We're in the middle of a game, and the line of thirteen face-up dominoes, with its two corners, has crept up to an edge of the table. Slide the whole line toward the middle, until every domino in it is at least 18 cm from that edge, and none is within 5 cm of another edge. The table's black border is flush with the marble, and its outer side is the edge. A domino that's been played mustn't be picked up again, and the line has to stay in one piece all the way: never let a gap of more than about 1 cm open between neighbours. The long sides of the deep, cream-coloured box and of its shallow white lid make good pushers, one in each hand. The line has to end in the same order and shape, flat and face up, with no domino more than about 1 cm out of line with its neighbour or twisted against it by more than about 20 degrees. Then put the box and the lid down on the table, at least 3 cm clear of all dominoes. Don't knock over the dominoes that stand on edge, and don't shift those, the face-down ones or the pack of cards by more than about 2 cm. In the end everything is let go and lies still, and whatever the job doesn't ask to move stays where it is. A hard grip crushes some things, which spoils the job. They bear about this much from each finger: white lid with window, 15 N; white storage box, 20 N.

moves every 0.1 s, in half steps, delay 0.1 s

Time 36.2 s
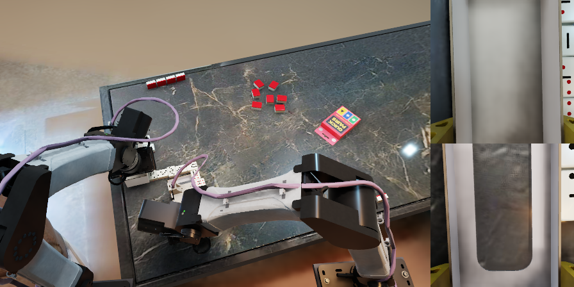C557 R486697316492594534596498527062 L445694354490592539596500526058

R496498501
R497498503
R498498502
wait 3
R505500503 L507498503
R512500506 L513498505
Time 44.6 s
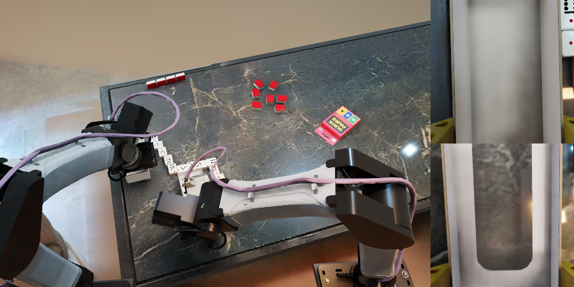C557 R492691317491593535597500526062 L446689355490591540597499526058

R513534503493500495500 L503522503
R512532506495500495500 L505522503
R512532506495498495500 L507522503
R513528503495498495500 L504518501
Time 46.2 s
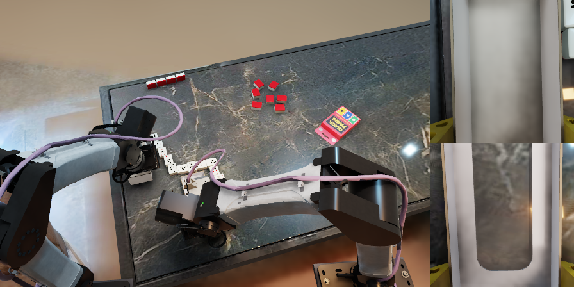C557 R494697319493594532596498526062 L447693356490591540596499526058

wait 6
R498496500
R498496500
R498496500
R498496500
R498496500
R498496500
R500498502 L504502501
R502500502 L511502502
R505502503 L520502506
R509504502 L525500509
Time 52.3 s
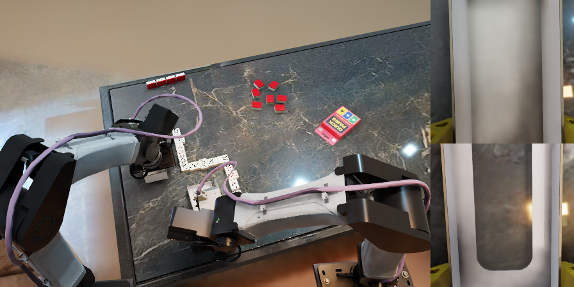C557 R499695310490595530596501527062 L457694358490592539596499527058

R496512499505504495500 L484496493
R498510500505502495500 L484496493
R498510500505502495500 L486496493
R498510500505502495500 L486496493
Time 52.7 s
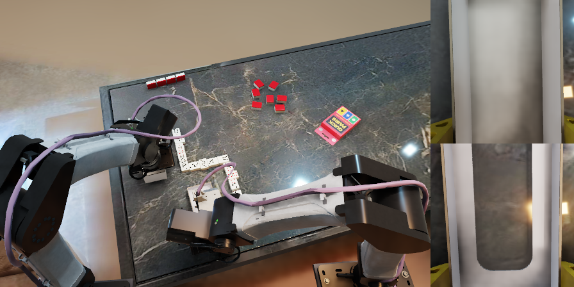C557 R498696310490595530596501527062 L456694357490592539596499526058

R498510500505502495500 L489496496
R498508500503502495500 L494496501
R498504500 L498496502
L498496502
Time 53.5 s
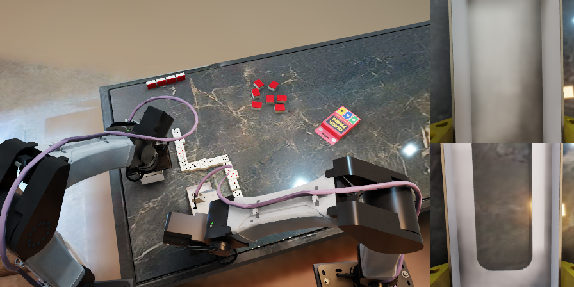C557 R498697310492594533597499525062 L455694357490591540597500526058

R500502498500500500526 L498500502500498500526
R500500498500500500526 L498500500500498500526
R500500500500500500515 L498500500500498500515
hold
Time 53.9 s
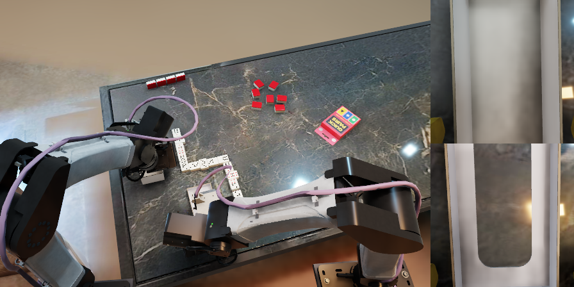C557 R498697310492594533597499526088 L455694357490591540597499526083

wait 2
R502488498 L500488498
R501476496 L501476496
R504454489500500500507 L504454489500498502512
R504434483500500502507 L505434485500500500512
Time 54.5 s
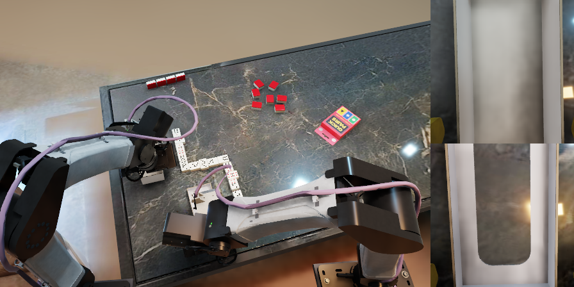C557 R498696310493594532597498525089 L454693356490591539596500526086

R510420471 L511422475502500500506
R513410464 L513422464
R518414459 L516432453
R521420458 L513438450495500503500
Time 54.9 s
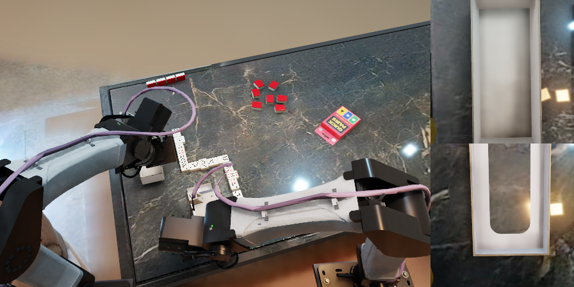C557 R497686305492594532596499527094 L456682354491590542596497526094

R525436464 L508450455493498504500
R524446472 L503458460493498504500
R521460485 L500474473495498503500
R515470495 L500486482495498503500
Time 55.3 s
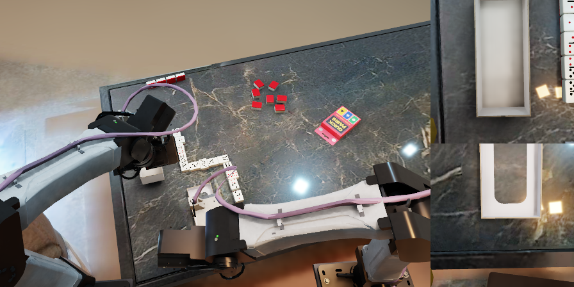C557 R499679299493594532596498527094 L457674348491591541596498526094

R511478502 L502492489
R506478501 L503492495
R502478502 L505490497
R502478502 L506490499
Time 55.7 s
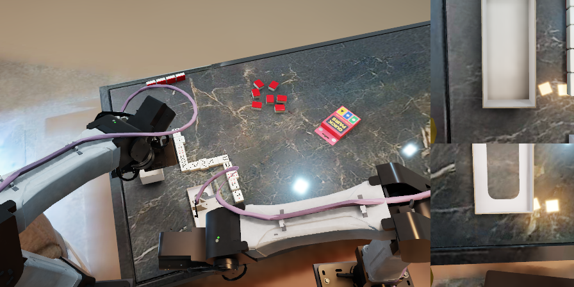C557 R500678299495594533597497526094 L457674346489591539596499527094

R500480502 L506492499
R500488502 L502496500
R500496500
hold
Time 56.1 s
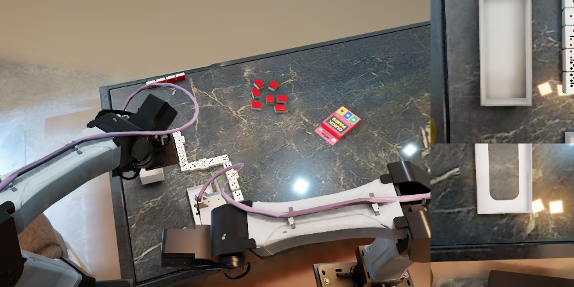C557 R501675299492594533597499526094 L457673346489591540596499527094

hold
hold
hold
hold
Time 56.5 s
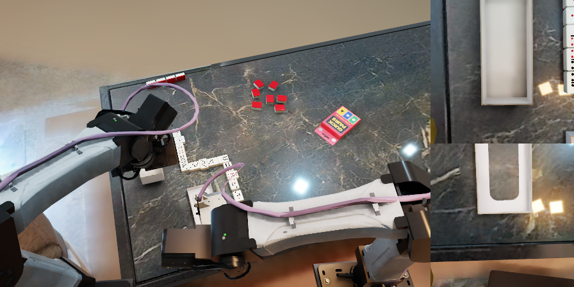C557 R501675299492594533597499525094 L457673346489591539596500527094

hold
hold
hold
hold
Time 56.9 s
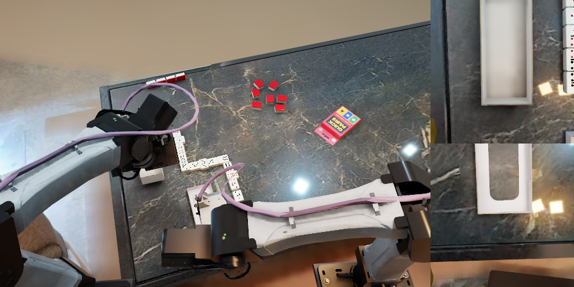C557 R501675299492594533597499525094 L457672346489591540596500527094

hold
hold
hold
hold
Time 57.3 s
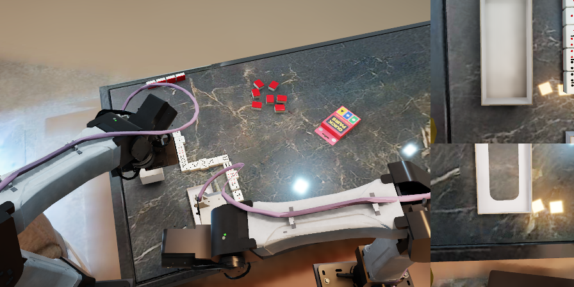C557 R501675299492594533597499525094 L457672346489591540596500527094

done
